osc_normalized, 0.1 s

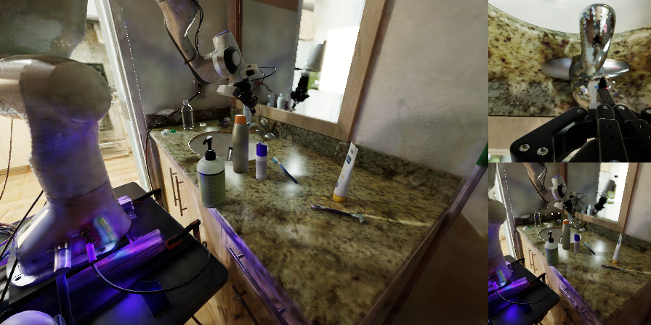R 716 116 135, 47 -10 -88, 21 98 0, 0. Camera -18 -507 327, 66 61 -44, 68 -73 2

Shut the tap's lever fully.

[-0.075, 0.005, -0.004, 0.018, 0.046, -0.028, 0.11]
